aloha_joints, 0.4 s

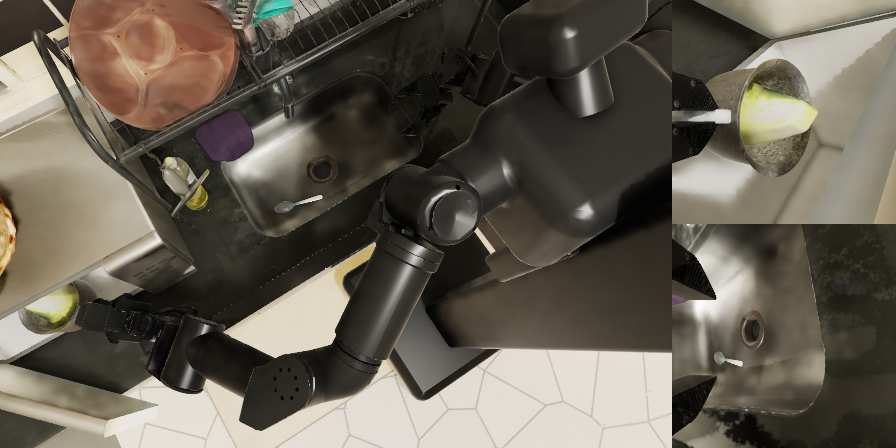R joints 0 -25 35 -117 -157 -43 -54, 311 -1 79, 13 63 -76, -98 20 0, 68. L joints 50 54 37 -76 81 4 9, 243 841 180, 57 61 -55, 73 -68 1, 9. Camera -89 431 1216, 21 -13 -97, -52 -85 0
[0.874, 0.939, 0.640, -1.330, 1.415, 0.070, 0.153, 0.09, 0.008, -0.432, 0.619, -2.042, -2.735, -0.756, -0.944, 0.66]

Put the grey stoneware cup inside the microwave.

[0.635, 1.079, 0.425, -1.059, 1.376, 0.064, -0.059, 0.00, 0.008, -0.432, 0.619, -2.042, -2.735, -0.756, -0.944, 0.66]
